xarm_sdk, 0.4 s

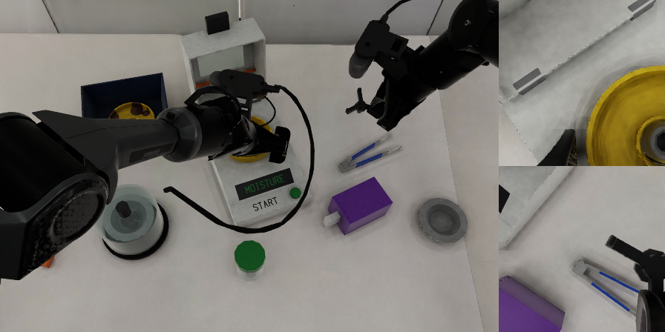R 423 -179 141, 16 30 -94, 88 -48 0, 6. L 417 20 61, 49 -12 -86, -23 -97 1, 96. Camera 3 7 713, 49 1 -87, 1 -100 0
right.set_servo_cartesian([422.8, -179.2, 140.8, -179.9, -19.6, 61.5])
right.set_gripper_position(50)
left.set_servo_cartesian([417.3, 19.7, 61.3, 179.4, -30.2, -13.2])
left.set_gripper_position(821)

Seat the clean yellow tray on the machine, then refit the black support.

right.set_servo_cartesian([422.6, -179.1, 140.6, -179.9, -19.6, 61.6])
right.set_gripper_position(0)
left.set_servo_cartesian([420.0, 19.4, 80.2, 178.9, -30.9, -12.8])
left.set_gripper_position(825)
